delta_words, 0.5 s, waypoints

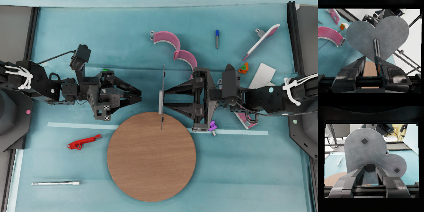R 50 653 206, -100 4 4, 4 1 100, 26. L -27 670 219, 100 6 1, 4 -60 -80, 20. Camera 815, 4 96 27, 100 -4 0

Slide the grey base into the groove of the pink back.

R right 8 down 24 away 5 tipright 2 close 26 L right 17 down 7 near 4 tipnear 5 cw 2 tipright 6 close 1
